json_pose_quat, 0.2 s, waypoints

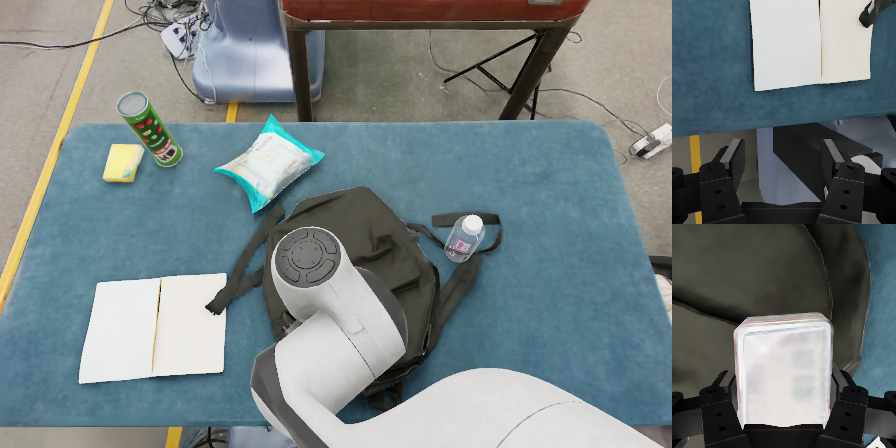R 347 22 148, 1 1 -100, -70 72 0, 53. L 248 582 298, 1 -41 -91, 0 -91 41, 50. Camera 207 -12 867, 40 0 -92, -3 -100 -1
{"right": {"position": [0.347, 0.022, 0.148], "rotation": [0.009, -0.376, 0.926, 0.003], "gripper": 0.053}, "left": {"position": [0.248, 0.582, 0.298], "rotation": [0.207, 0.978, 0.001, 0.004], "gripper": 0.050}}

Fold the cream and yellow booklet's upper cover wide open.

{"right": {"position": [0.349, 0.030, 0.151], "rotation": [-0.001, -0.385, 0.923, -0.002], "gripper": 0.012}, "left": {"position": [0.247, 0.582, 0.298], "rotation": [0.206, 0.978, -0.001, 0.000]}}
